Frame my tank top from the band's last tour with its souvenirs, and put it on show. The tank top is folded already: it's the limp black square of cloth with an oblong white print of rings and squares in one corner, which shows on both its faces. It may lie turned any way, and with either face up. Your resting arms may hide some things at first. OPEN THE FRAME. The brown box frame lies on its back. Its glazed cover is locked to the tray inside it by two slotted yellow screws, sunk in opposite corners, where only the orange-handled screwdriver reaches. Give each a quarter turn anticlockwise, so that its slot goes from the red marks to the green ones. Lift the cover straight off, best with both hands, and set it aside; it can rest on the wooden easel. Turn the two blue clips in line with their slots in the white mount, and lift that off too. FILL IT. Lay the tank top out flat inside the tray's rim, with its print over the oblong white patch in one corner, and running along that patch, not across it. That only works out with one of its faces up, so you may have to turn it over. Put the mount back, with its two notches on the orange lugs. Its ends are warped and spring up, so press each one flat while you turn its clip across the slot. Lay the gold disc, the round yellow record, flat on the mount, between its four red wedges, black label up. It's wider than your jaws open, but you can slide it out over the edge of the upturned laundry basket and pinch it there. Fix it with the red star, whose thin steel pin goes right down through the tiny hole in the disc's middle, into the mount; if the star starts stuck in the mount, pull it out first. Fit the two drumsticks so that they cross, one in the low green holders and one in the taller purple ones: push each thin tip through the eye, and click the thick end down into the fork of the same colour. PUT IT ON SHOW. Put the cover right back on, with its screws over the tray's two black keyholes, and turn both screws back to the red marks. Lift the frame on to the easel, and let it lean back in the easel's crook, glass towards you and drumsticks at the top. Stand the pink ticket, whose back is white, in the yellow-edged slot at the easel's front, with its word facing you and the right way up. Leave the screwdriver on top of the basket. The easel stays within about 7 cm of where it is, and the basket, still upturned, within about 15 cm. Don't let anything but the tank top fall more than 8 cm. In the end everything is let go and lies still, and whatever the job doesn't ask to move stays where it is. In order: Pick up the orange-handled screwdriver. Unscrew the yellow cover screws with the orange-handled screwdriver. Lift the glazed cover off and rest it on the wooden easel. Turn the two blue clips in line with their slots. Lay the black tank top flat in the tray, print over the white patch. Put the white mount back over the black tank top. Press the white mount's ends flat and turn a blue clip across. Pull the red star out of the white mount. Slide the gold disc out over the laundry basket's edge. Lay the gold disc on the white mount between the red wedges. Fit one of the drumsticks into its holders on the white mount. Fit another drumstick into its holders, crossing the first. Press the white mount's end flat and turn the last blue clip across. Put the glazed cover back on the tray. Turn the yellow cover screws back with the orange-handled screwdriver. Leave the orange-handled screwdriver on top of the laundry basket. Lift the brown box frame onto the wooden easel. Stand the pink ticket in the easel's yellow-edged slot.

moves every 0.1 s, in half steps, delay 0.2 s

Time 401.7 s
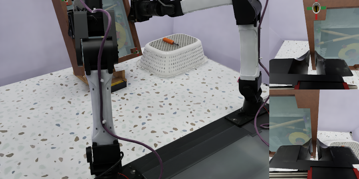C530 R493597566438518576578500563018 L440596522438521576578502563018

R490554526 L490560538
R498546520496502496490 L496556538500506498490
R502532518498502496490 L500546534502506498490
R504526518 L500540534502506500490
R504526518 L500540534
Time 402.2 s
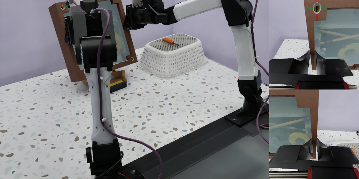C530 R489606569438520575577502563018 L437604524437524574577503564018

R504526518498502496490 L500540532
R504526516 L500540532502506498490
R504522514 L502536528
R504520514 L502536530500506498490
R502520516498502494490 L500534530
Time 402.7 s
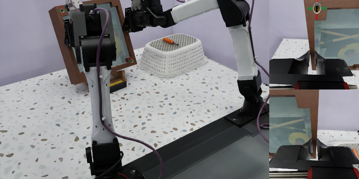C530 R488610570438521575578502563018 L436607526438525574577504564018

R502518516 L500532530
R504512516 L502526530
R508508512 L506522528
R510506512 L506520526
R510506512 L508520526
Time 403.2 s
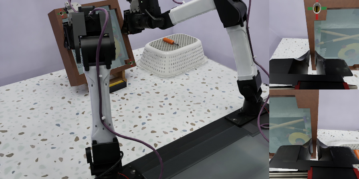C530 R487612571438522575577502563018 L435610526438526574577503564018

R510506512 L506520526
R510506510 L506518524
R508504504 L506514516
R504504498 L504510508
R500504496 L502506502
